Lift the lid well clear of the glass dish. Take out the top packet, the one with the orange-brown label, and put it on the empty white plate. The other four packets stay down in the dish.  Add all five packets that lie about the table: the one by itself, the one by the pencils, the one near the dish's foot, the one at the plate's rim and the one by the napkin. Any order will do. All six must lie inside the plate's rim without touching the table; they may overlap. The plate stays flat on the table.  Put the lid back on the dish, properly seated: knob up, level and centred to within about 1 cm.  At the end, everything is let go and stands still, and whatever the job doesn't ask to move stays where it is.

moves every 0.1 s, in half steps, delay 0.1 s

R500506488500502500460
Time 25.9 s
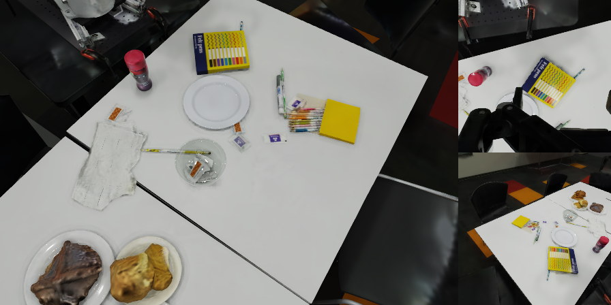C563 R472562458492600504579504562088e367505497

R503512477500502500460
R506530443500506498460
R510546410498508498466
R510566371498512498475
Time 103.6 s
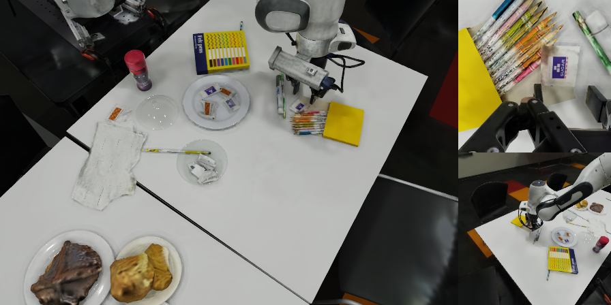C563 R555672384507599492426511567052e454547421

R506504497
R506504499
R508504499
R508504501
R508504501
R508504501
R512508496509500507500
R517512492516500516500
R515516494516500516500
R516518496514498510500
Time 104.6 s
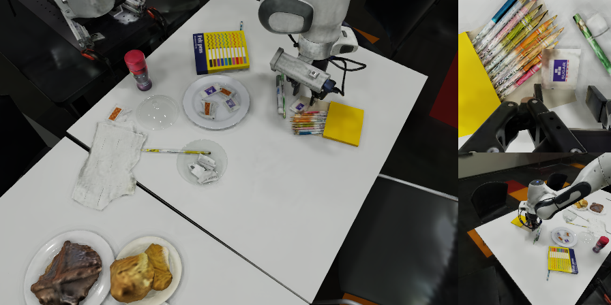C563 R555673383504600494426507567052e454550420

R510522503509498505500
R505522507506498503500
R502516512506498503500
R502510512505498503500
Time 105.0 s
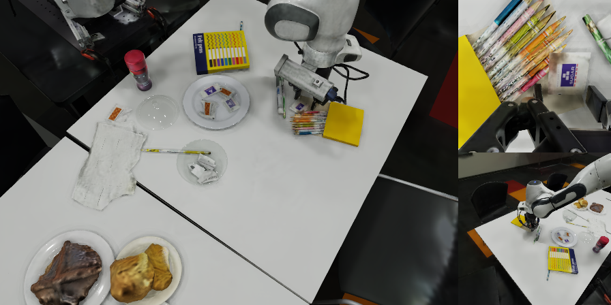C563 R556676381502600497427504568052e456555419

R504506512
R502504512
R502504512
R499506510
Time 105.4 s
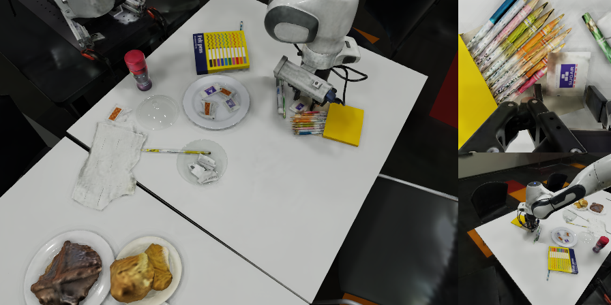C563 R556677382502600497427503568052e456556419

R497506510
R497506510
R497506510
R497506510
R497506510
R497506510
R497506510
R495506509
R495506505
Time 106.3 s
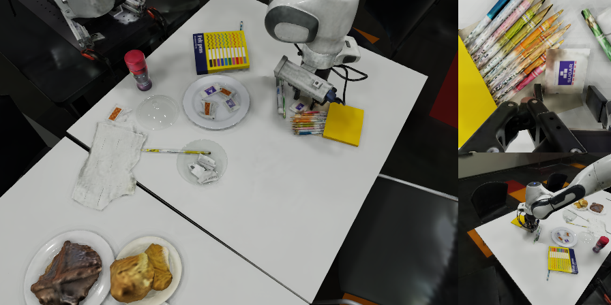C563 R556677383502600498426502568052e456556419

R494506503
R494506501
R494506501
R494506501
R494506501
R494506501
R494506501
R494506501
R494506501
R494506501500500502472
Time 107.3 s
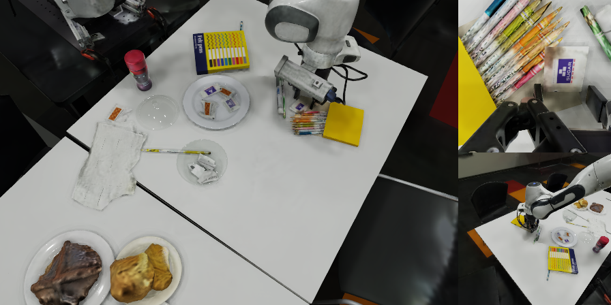C563 R556677384501600499426502567052e456556420

R492506503500500502472
R490508503500500502474
R488510502500500502483
R488510502500500500485
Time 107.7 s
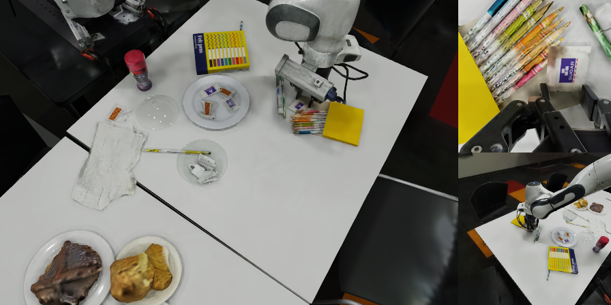C563 R556677384501600499426501567039e456556420

R488510502500500500485
R486508504500500500485
R484506504
R483504506
R481502509
R481496509
R479492511
R479480511
R479468509
R479450509
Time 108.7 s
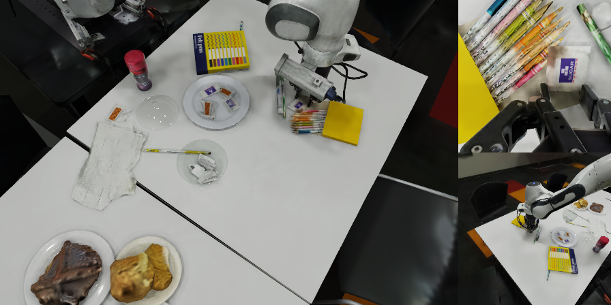C563 R556677385501600499426501567038e456555420

R480430505
R482424500
R484424498
R482438499
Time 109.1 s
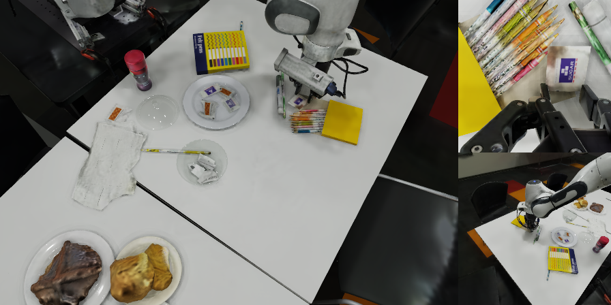C563 R555673386501600499426501567038e455552421

R482452500
R482462502
R484468502
R486472500
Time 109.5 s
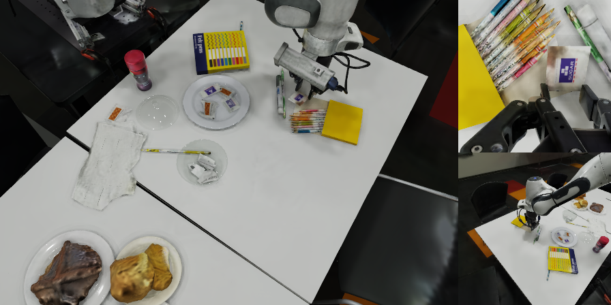C563 R555669386501600499426501567038e454548421

R490478499
R494488501
hold
R502504502
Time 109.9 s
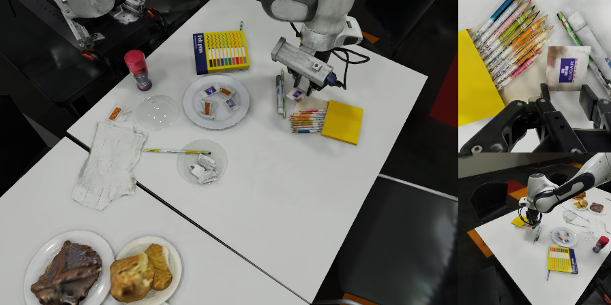C563 R553665386501600499426501567038e452545421

R504506499
R506506497
R508504497
R507504495
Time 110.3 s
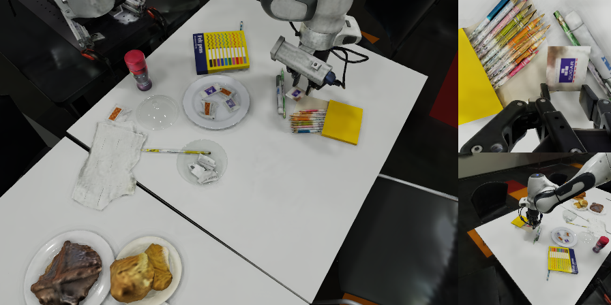C563 R552666386501600500426501567038e452544421

R507504495
R507504495
R507504495
R507504495
R497504496498504500490
R485504496498508500490
R455504496498520500490
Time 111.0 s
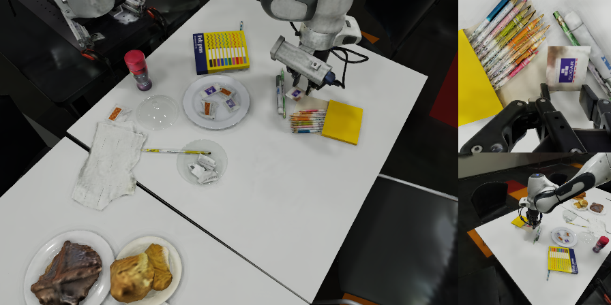C563 R552666386501600499427501568038e452544420

R423504497500530500490
R380502496500544500490
R344492497500554500490
R320484501500562502490
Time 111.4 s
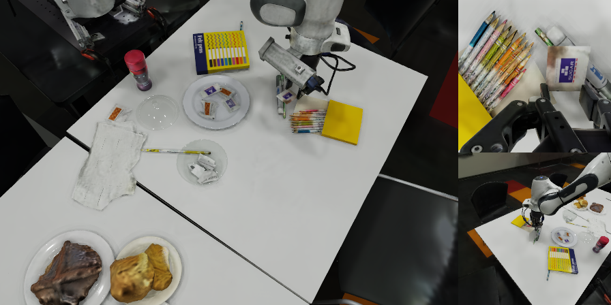C563 R545669385501600500438501579038e449541420

R305478507500566502490
R314484512500562502490
R325492516500558500490
R365506519500540500490
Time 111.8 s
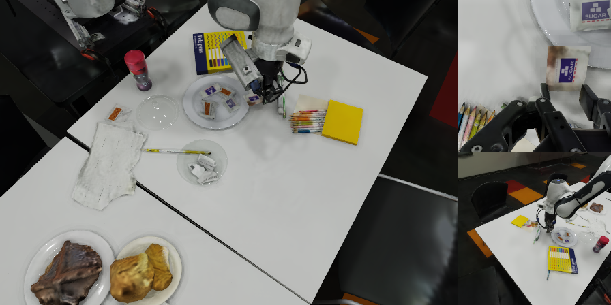C563 R522670383499600499465500594038e441530420

R400518520500524498490
R440518518500512498490
R465516513500506498490
R479504509500504498514
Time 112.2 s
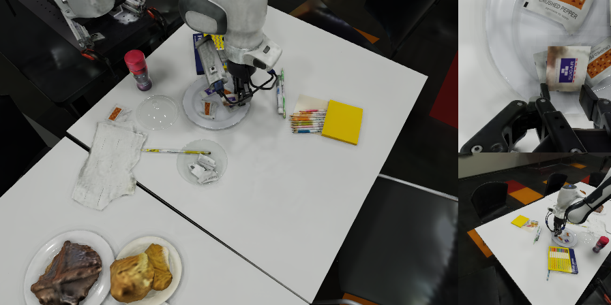C563 R509674385499600500477500597038e437526421

R486498504500504498513
R490496501500502498513
R490496501500502498506
R490496501
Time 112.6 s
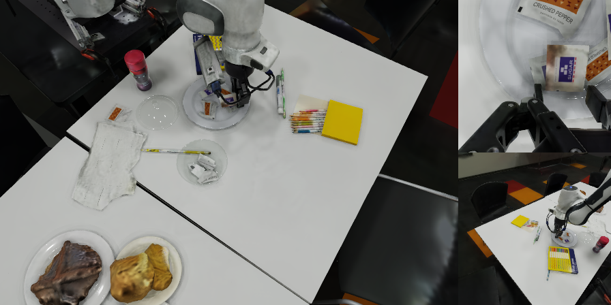C563 R508675385499600500478500597051e437526421

R490496501
R490496501
R492494503
R494492503
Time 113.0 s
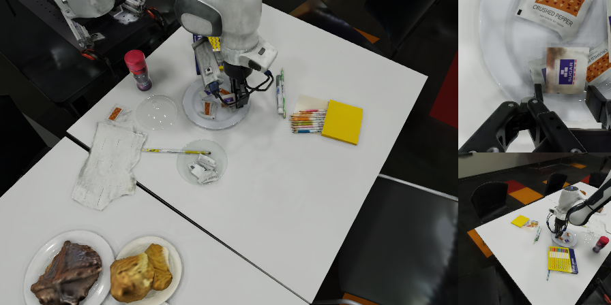C563 R508675385500600500479500598051e437526421

R494492503
R498494502
R500496500
hold
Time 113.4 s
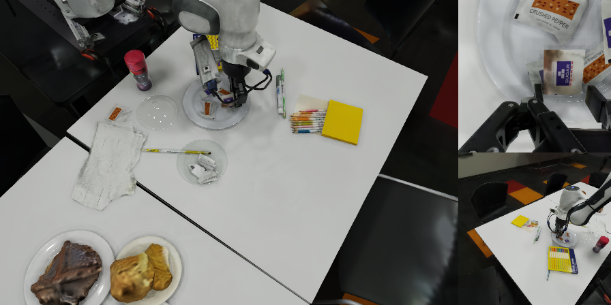C563 R507674385500600500479500598051e436525421

hold
hold
hold
R500490500
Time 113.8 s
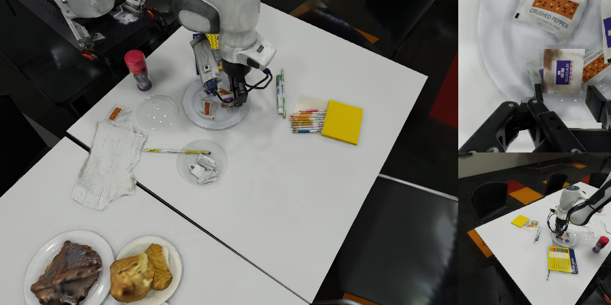C563 R507674385500600500479500598051e436524422

R500476500
R489440493
R479408491
R442398474501508504519
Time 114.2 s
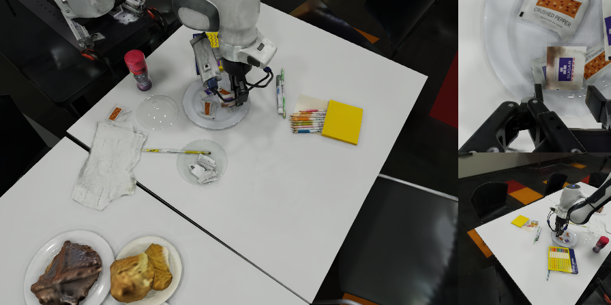C563 R507671384501600499479501598051e435522423

R407400458501516504519
R367430444503526504517
R342460435503530504508
R329482443505534503500
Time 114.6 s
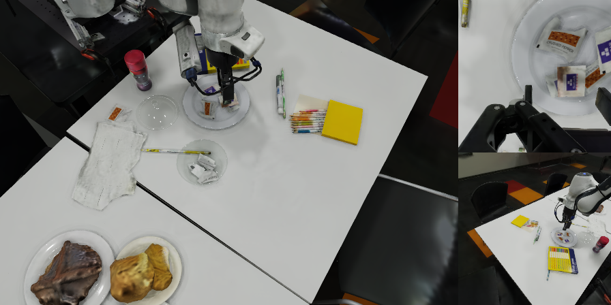C563 R496658376501600498487502599070e426514427

R325494449504534501500
R327496463502534500500
R329496475500534500500
R328494496498534500500
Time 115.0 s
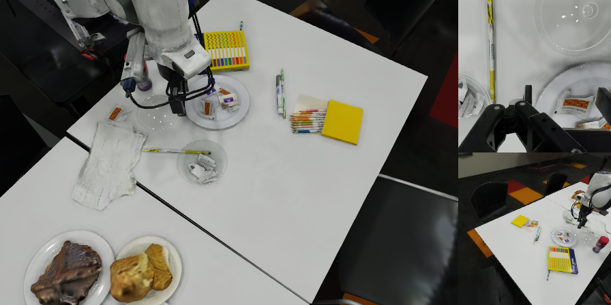C563 R469657367499600500505500600070e416509428

R328492510498536498500
R328490528498536498500
R328488540498534498500
R337498549498532500500
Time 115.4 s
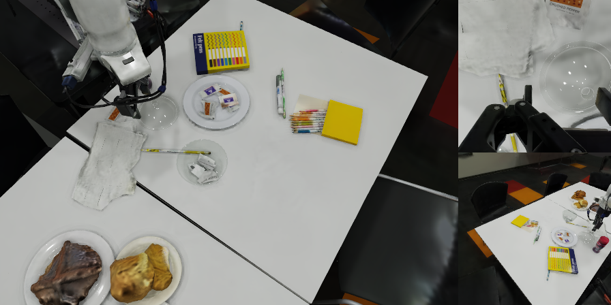C563 R443658367500600500524500597070e408505432

R348508551498530500500
R389528542498520500500
R427544528498510500500
R465544513
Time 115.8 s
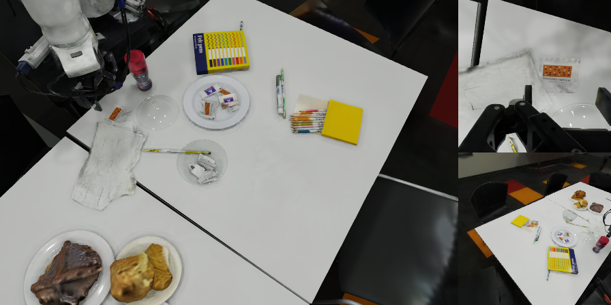C563 R421660374499600500538500592070e402502436

R490544501
R501534494
R505526491
R507518489
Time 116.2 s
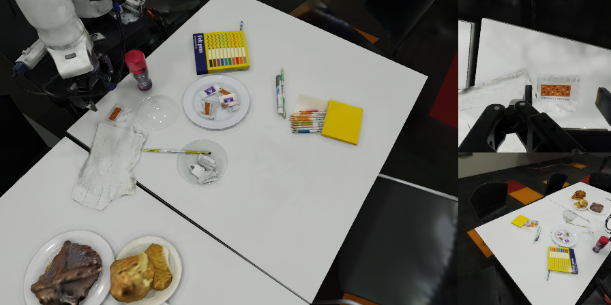C563 R417665377500600500540501592070e402503433

R508512487
R508510487
R506510487
R506510487
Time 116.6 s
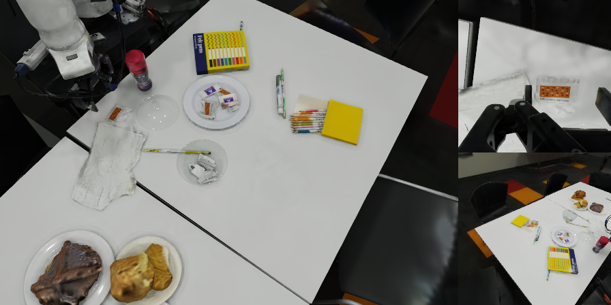C563 R417665377499600500539501592070e402504432

R505508489
R503506492
R501504496
hold
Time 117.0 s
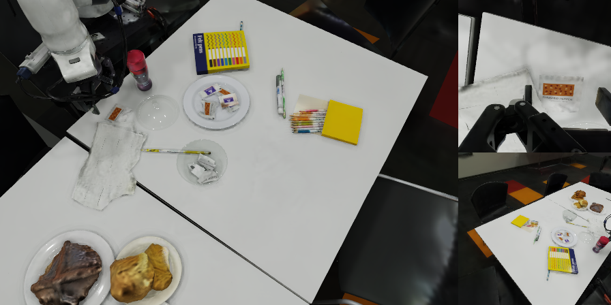C563 R418666375499600500538501592070e402505430

hold
R498496500
R498496500
R498496500
R498496502
R498496502
R498496502
R500496502
R500496502
R500496502
R495506507
R487518510
R482540515
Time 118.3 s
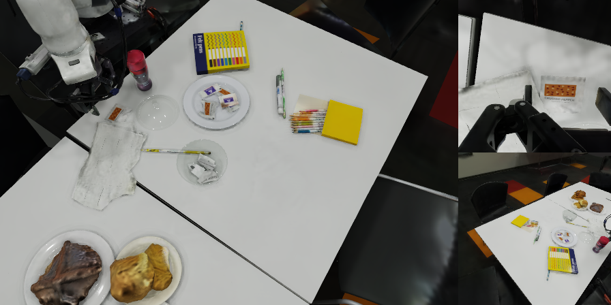C563 R418667375499600500539501592070e402506429

R478560517
R482566517
R490562514
R497550508
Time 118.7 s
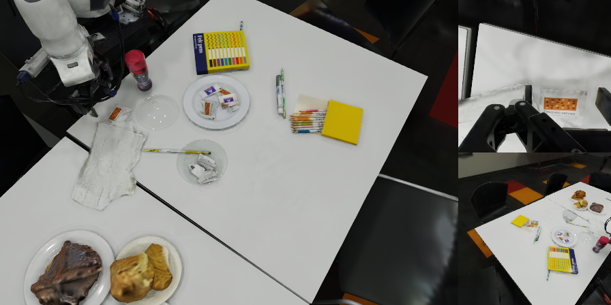C563 R415672377500600499539501592070e402508426

R502538502
R505528495
R507522493
R511520490
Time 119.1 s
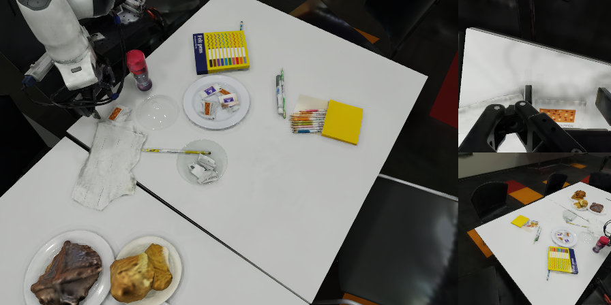C563 R415676378500600499538500592070e403511422

R513518490
R513516490
R513516492
R507520493
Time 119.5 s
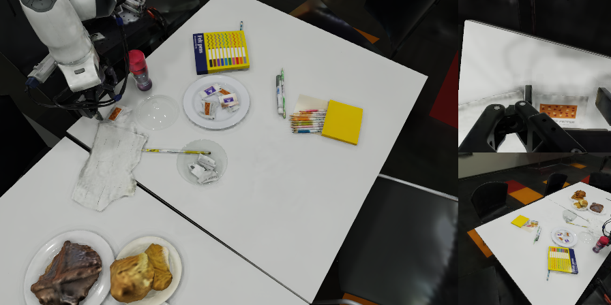C563 R417676377500600499538501592070e404511421

R503522495
R499522496
R499520496
R499518496
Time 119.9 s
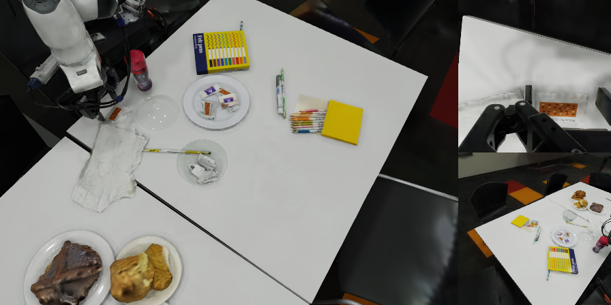C563 R417677377500600499538501592070e404512420

R499516496
R501514496
R502510498
R500506498
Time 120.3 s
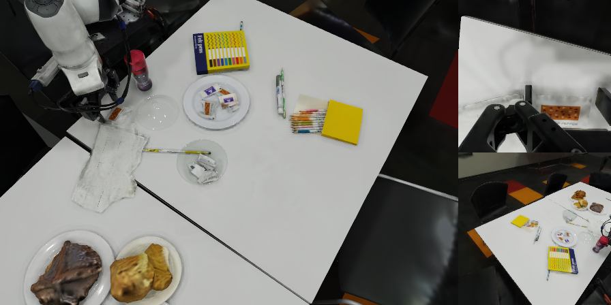C563 R417679377499600499538501592070e405513419

R500500500
hold
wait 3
R500500500500500500473
R500500500500500500473
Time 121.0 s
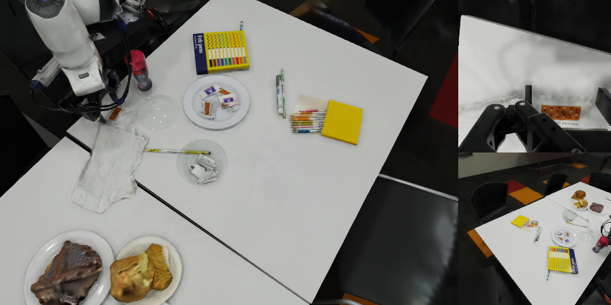C563 R417679377499600499538501592069e405513419

R500502500500500500475
R500500500500500500484
R500500500500500500485
R500500500500500500485
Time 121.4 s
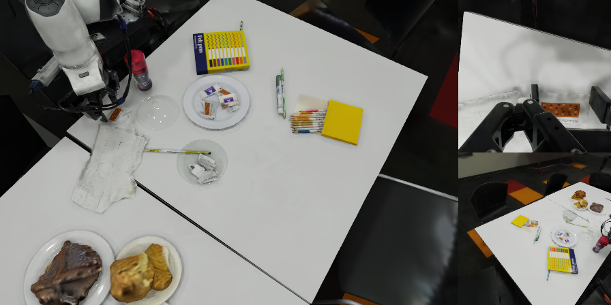C563 R418678376499600499538501592058e406513419

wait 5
R491498507
R482496515
R471486524
R462476532
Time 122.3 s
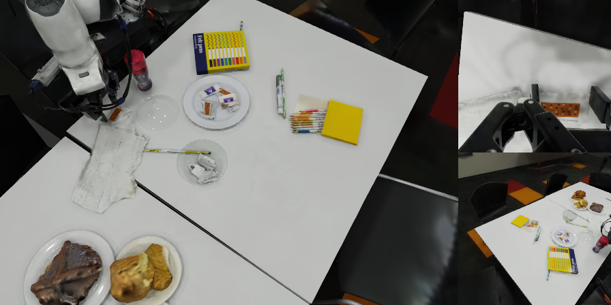C563 R418678376500600498538502592058e405512420

R464454533
R472432528
R477428525502498500489
R485430522
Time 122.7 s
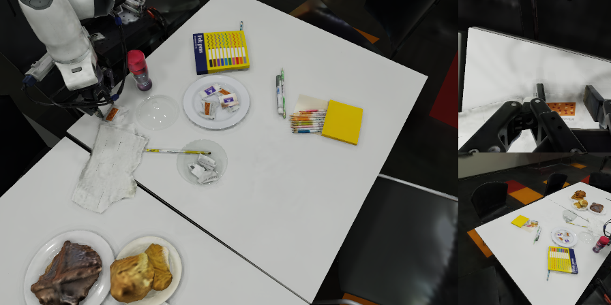C563 R415675377500600498540502592045e403510422

R487444522
R500500500500500500500
R500500500
R500504502
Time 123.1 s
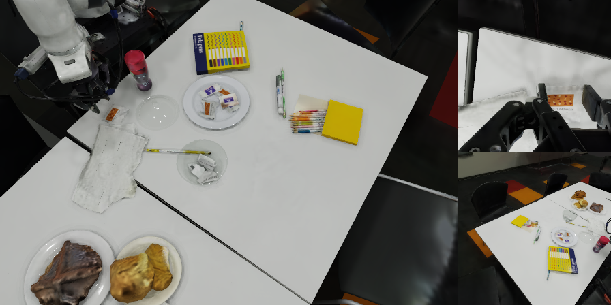C563 R414670377500600497540502591043e401507427

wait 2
R500496500
R500496502
R498496502
R504496501500474500522
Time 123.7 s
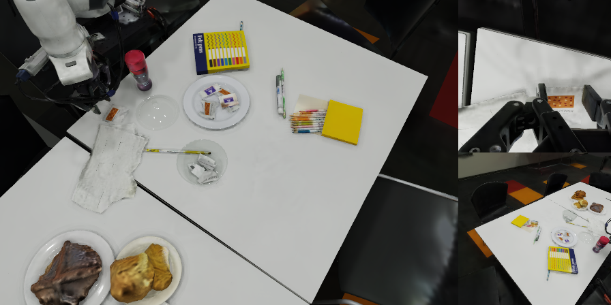C563 R414671377500600498540502591043e401508426

R508496499500450500522
R510496499500426500519
R510496497502414502511
R510498497502408502500
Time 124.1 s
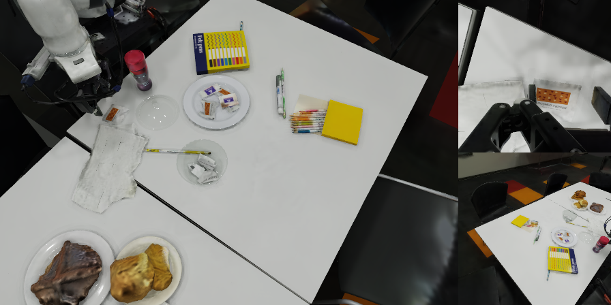C563 R416671377500600497518503598064e400507426

R510500497502406502500
R510500497505404503500
R508502499505402503500
R510502497505402503500
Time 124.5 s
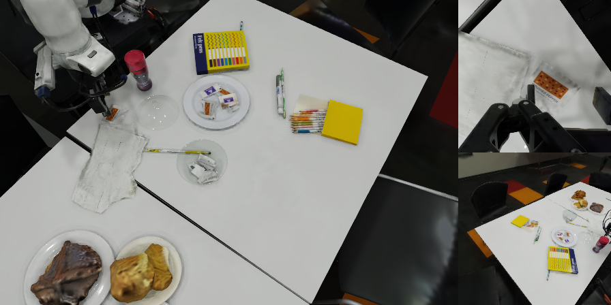C563 R419670376501600497472503596065e397508425

R510504497505402503500
R510504497505402503500
R512504496505402503500
R512504496505406503500
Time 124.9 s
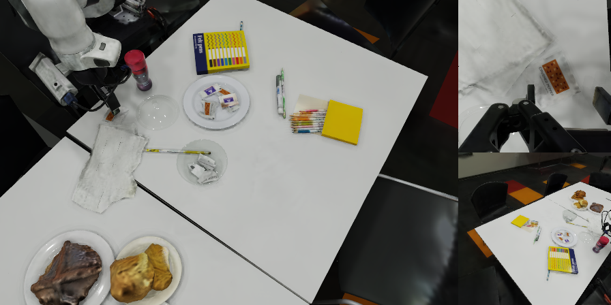C563 R421670376501600498431502572065e395508424

R512502496505408503500
R508502497502436502500
R502502498502460502500
R498504498502480502500
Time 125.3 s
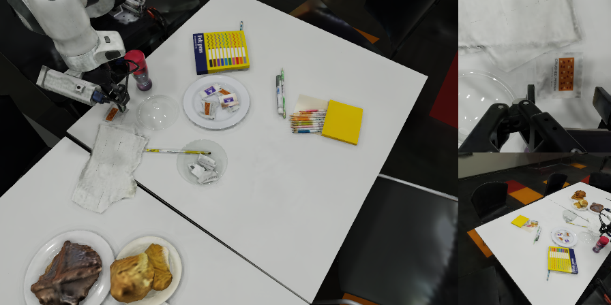C563 R423670376500600498408501540065e392509423

R498504500504488501500
R498502500504492501500
R498502500504494501500
hold
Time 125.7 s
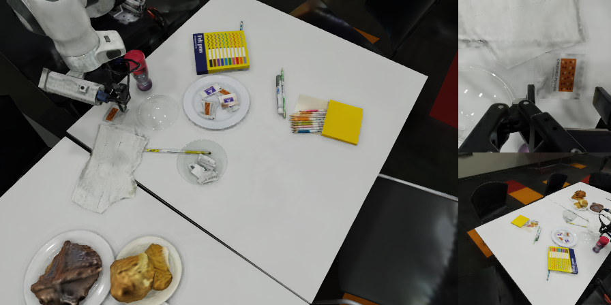C563 R422670376500600499406500535065e392509423

hold
hold
hold
hold
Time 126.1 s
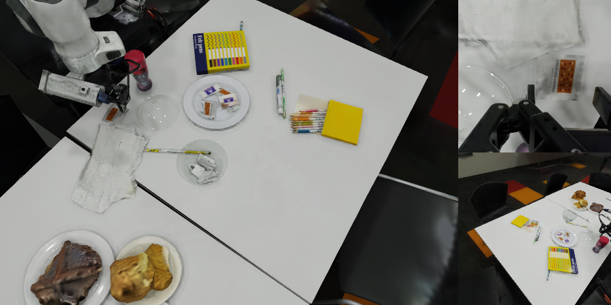C563 R422671375500600500406500533065e391509423

hold
hold
hold
hold
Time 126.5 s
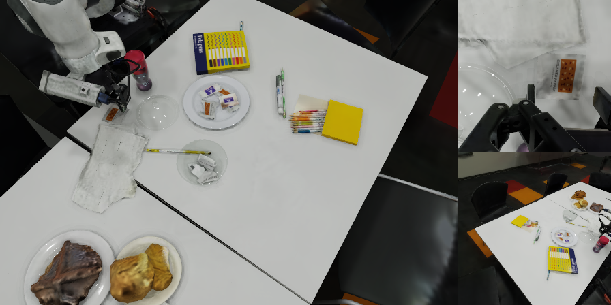C563 R422671375500600500406500534065e391509423

R501508496
R503516490
R503524490
R503532492
R501532494
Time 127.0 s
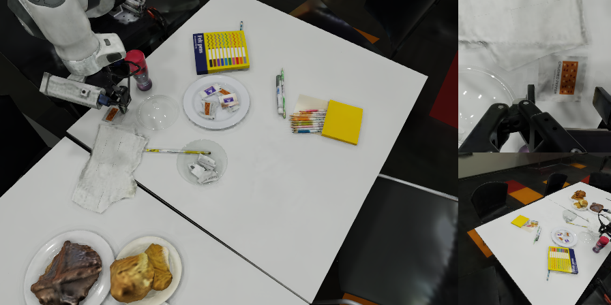C563 R423672375500600501406500534065e391510421

R501530496
R503524495
R503520495
R505516495494500497500
